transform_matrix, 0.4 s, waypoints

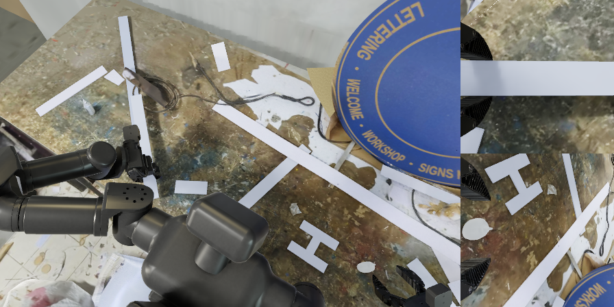R 248 -445 133, 51 57 -64, 74 -67 0, 75. L 173 391 64, 10 10 -99, 69 -72 0, 44. Camera -52 -77 1133, 38 21 -90, 48 -87 0
right matrix: 0.431 0.743 0.513 0.248 0.479 -0.669 0.568 -0.445 0.765 0.001 -0.644 0.133; gripper: 0.075
left matrix: 0.713 0.694 0.098 0.173 0.687 -0.720 0.096 0.391 0.137 -0.001 -0.991 0.064; gripper: 0.044

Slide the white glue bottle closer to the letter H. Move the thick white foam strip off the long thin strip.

right matrix: 0.431 0.743 0.513 0.248 0.479 -0.670 0.567 -0.445 0.765 0.001 -0.644 0.133; gripper: 0.076
left matrix: 0.935 0.331 0.129 0.323 0.328 -0.944 0.046 0.425 0.137 -0.001 -0.991 0.061; gripper: 0.000
